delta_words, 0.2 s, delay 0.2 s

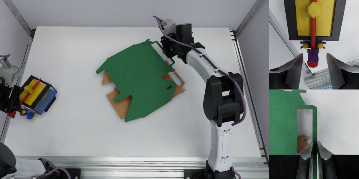R 152 783 570, -38 68 63, 84 -3 54, 9. L -475 719 259, 18 92 35, 91 -2 -42, 44. Camera 860, 0 91 42, 100 0 0

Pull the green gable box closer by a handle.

R left 48 up 9 away 6 tipnear 1 ccw 13 tipleft 2 close 9 L right 0 tipaway 0 open 1
